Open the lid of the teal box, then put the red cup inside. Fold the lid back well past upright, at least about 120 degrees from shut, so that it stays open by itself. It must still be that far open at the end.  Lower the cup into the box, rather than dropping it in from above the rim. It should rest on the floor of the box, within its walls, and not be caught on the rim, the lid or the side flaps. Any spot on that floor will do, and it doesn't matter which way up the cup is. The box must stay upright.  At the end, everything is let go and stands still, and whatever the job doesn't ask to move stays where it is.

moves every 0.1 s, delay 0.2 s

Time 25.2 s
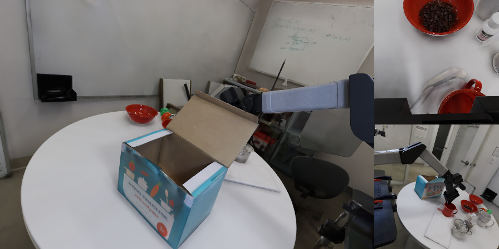C523 R543585395468583546582500557015

hold
hold
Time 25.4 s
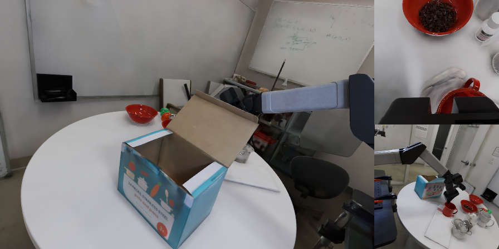C523 R544585395469583546582499557003

hold
R500493499
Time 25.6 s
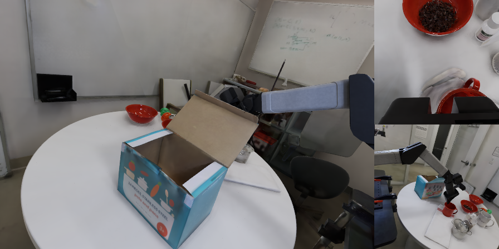C523 R544585395469583546582499557003

R501486499
R503466499501499501496
R505446498502499502496
R507419497506499505496
R507395501512498509496
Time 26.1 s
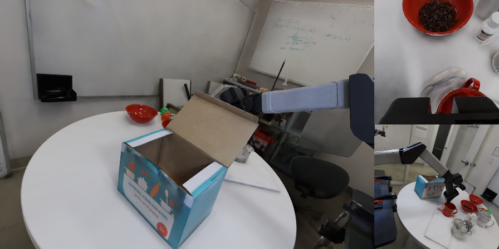C523 R544584394470584545582499557003

R505378505515495511496
R502373509518493513496
